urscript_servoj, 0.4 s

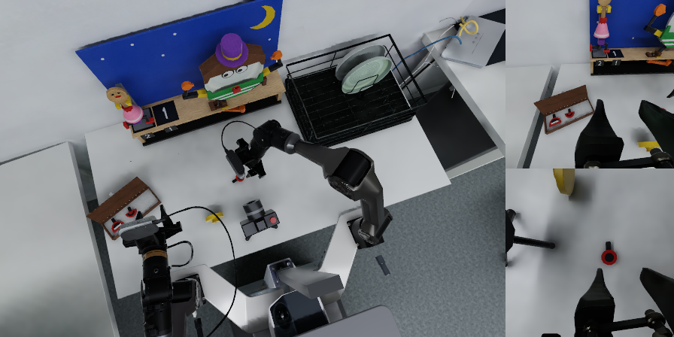R joints 34 117 -85 23 55 -82, 314 9 65, -7 34 -94, 97 24 2, 54. L joints -12 30 -31 17 36 -18, 219 291 250, 87 0 -50, -2 -100 -4, 53. Camera 23 72 1080, 26 -8 -96, -32 -95 0
servoj([0.5985, 2.0421, -1.4773, 0.4035, 0.9530, -1.4311]) # right
rq_move(122) # right
servoj([-0.2064, 0.5269, -0.5347, 0.3016, 0.6282, -0.3108]) # left
rq_move(123) # left

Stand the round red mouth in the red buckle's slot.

servoj([0.6038, 2.0485, -1.4839, 0.4033, 0.9696, -1.4421]) # right
rq_move(121) # right
servoj([-0.1062, 0.4874, -0.5506, 0.2358, 0.6288, -0.2504]) # left
rq_move(121) # left
